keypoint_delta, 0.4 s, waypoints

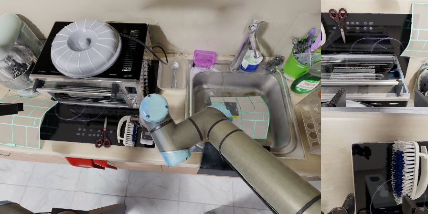R -87 732 254, -18 97 18, -97 -20 10, 65. L -467 465 226, 2 88 48, -100 -2 8, 87. Camera 1038, -4 91 42, 100 4 0

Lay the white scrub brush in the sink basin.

R412547503496498504505500502
